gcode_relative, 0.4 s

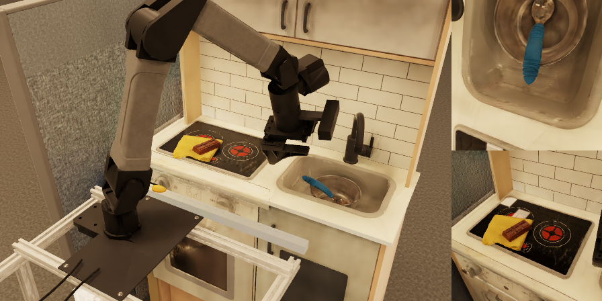R 355 -148 136, 34 -6 -94, -93 -16 -32, 64. Camera -469 -504 668, 74 44 -51, 51 -86 0

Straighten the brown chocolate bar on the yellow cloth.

G91 G1 X-7.3 Y55.4 Z2.2 A-8.1 B2.7 C13.4 S63.6
